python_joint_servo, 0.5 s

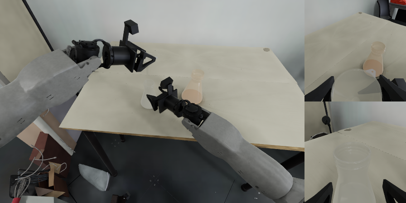R joints -26 -28 45 106 -40 -24 -9, 637 57 89, 75 63 -19, 64 -77 1, 69. L joints 56 56 -53 -109 71 32 12, 645 83 267, 53 -78 -33, -83 -56 0, 61. Torso joints -450. Camera 161 66 560, 67 0 -74, 0 -100 -1
right.servo_j([-0.461, -0.496, 0.791, 1.843, -0.701, -0.412, -0.157])
right.gripper.move(0.069)
left.servo_j([0.983, 0.974, -0.928, -1.900, 1.231, 0.560, 0.214])
left.gripper.move(0.061)
torso.move(-0.450)

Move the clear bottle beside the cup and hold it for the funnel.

right.servo_j([-0.490, -0.443, 0.795, 1.786, -0.683, -0.411, -0.139])
right.gripper.move(0.058)
left.gripper.move(0.056)
